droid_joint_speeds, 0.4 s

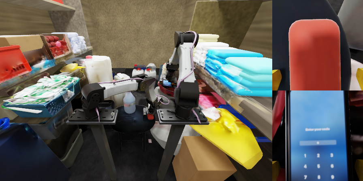R joints -9 139 80 -2 0 5, 509 -284 678, 49 -8 -87, -24 -97 -4, 94. L joints -48 189 120 -5 -19 -48, 364 -128 417, 42 3 -91, 5 -100 -1, 94. Camera -320 2 1114, 85 1 -53, 1 -100 0

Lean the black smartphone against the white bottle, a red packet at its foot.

[0.00, 0.00, 0.01, 0.00, -0.01, 0.01, 0.00, 0.00, 0.00, 0.00, 0.00, 0.00, 0.00, 0.00]
